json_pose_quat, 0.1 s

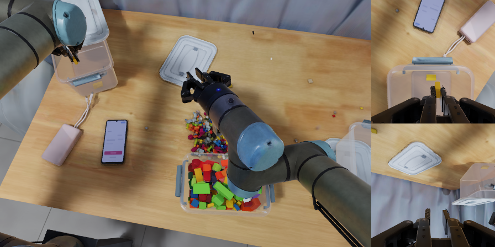R 530 50 278, 75 51 -42, -56 83 0, 22. L 580 439 216, 4 2 -100, -52 85 0, 9. Camera 151 3 804, 41 8 -91, 17 -98 0
{"right": {"position": [0.530, 0.050, 0.278], "rotation": [0.514, -0.247, 0.806, 0.157], "gripper": 0.022}, "left": {"position": [0.580, 0.439, 0.216], "rotation": [0.020, -0.270, 0.963, 0.005], "gripper": 0.009}}

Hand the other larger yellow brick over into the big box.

{"right": {"position": [0.530, 0.051, 0.278]}, "left": {"position": [0.593, 0.440, 0.175], "rotation": [0.020, -0.270, 0.963, 0.004], "gripper": 0.000}}
